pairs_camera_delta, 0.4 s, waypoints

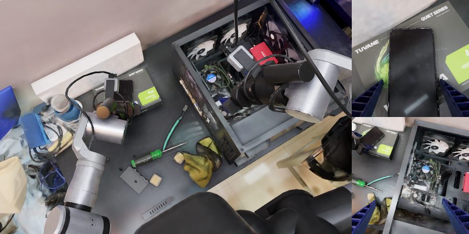R 154 -82 825, -39 -13 91, 71 -67 21, 103. L -195 -47 1102, 1 -32 95, 100 2 -1, 91. Camera 1095, 0 -30 -95

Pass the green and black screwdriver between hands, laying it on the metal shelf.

L: position x=+20 y=+17 z=-47 rotation rx=-2.7 ry=+0.4 rz=-16.0 grip=+1
